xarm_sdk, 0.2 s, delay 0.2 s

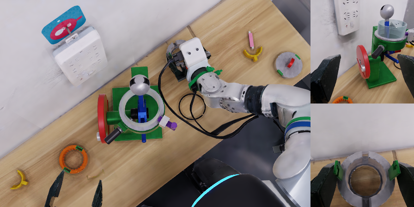R 366 -197 77, 86 -13 -50, -15 -99 1, 63. L 226 167 244, 62 -78 -5, -78 -62 0, 69. Camera 127 59 1050, 17 -12 -98, -60 -80 0
right.set_servo_cartesian([366.3, -197.2, 76.5, 179.4, -60.2, -8.2])
right.set_gripper_position(670)
left.set_servo_cartesian([225.6, 167.1, 244.2, -178.4, -86.9, -53.1])
left.set_gripper_position(739)

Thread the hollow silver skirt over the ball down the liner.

right.set_servo_cartesian([367.4, -192.3, 107.2, 181.5, -60.4, -10.2])
right.set_gripper_position(539)
left.set_servo_cartesian([225.6, 167.1, 244.3, -178.6, -86.9, -52.9])
left.set_gripper_position(751)
